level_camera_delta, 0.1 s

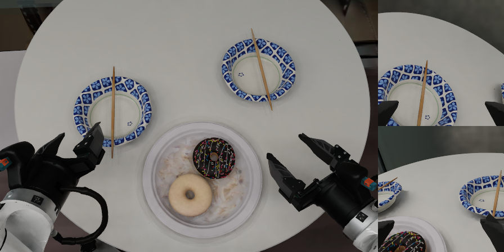R 188 605 227, -55 26 79, 84 17 52, 72. L -194 563 242, 12 46 88, 90 -43 10, 72. Camera 762, 0 91 41, 100 0 0

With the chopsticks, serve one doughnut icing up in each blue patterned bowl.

R500503509499502499490 L501507506500500503483
